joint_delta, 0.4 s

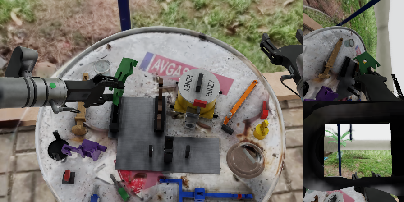R joints 24 122 -66 -122 -158 -68 170, 525 -222 254, 96 16 -25, 17 -99 2, 66. L joints -33 -99 67 77 107 85 -219, 463 137 122, 41 -69 -59, 29 -52 80, 38. Camera 12 29 846, 51 2 -86, 4 -100 0

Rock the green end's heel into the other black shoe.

L557484411346360571382462
